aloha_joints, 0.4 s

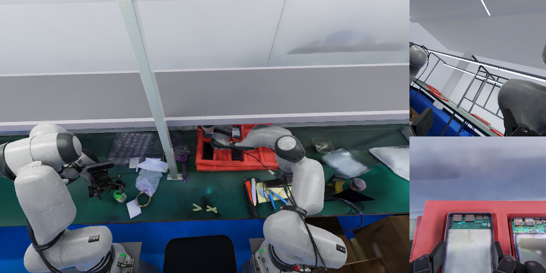R joints -22 82 68 -80 -116 123 77, 784 -113 54, 58 -6 -81, -10 -99 0, 65. L joints 10 32 12 -129 -29 48 145, 213 337 290, -64 -67 38, -49 74 46, 89. Camera -126 -64 1104, 62 -1 -78, -3 -100 -1
[0.177, 0.551, 0.207, -2.259, -0.508, 0.830, 2.532, 0.99, -0.383, 1.438, 1.193, -1.403, -2.019, 2.144, 1.347, 0.73]

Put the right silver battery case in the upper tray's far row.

[0.177, 0.551, 0.207, -2.259, -0.508, 0.830, 2.532, 1.00, -0.382, 1.438, 1.192, -1.402, -2.019, 2.144, 1.353, 0.35]
